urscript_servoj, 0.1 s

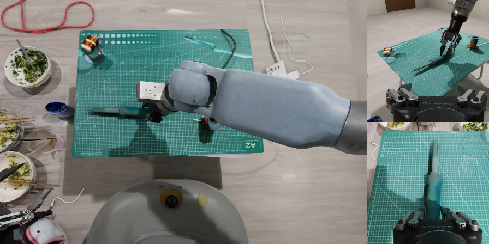R joints 3 70 -75 75 39 -30 -24, 416 85 319, -1 42 -91, 100 2 0, 30. L joints 126 -39 -50 -104 -33 -21 31, 233 320 444, 64 -58 -50, -67 -74 0, 90. Camera 293 7 989, 13 -7 -99, -1 -100 7
servoj([0.0535, 1.2291, -1.3019, 1.3121, 0.6821, -0.5270, -0.4276]) # right
rq_move(182) # right
servoj([2.2018, -0.6864, -0.8788, -1.8196, -0.5771, -0.3610, 0.5472]) # left
rq_move(33) # left

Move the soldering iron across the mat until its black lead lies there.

servoj([0.0570, 1.2083, -1.2905, 1.3899, 0.6980, -0.5788, -0.3908]) # right
rq_move(255) # right
rq_move(34) # left
